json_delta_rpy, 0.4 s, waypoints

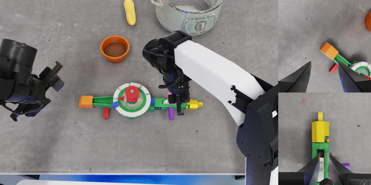R 319 -129 71, -1 -30 -95, -100 0 1, 11. L 274 223 161, 39 -13 -91, 66 -65 38, 40. Camera 4 -1 706, 46 0 -89, 3 -100 2

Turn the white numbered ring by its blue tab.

{"right": {"position": {"x": 4.1, "y": -8.1, "z": -2.0}, "rotation": {"roll": 18.0, "pitch": -0.3, "yaw": 0.2}, "grip": 0.30}, "left": {"position": {"x": 2.5, "y": -25.4, "z": -10.8}, "rotation": {"roll": 7.9, "pitch": 3.1, "yaw": -17.4}, "grip": 0.47}}
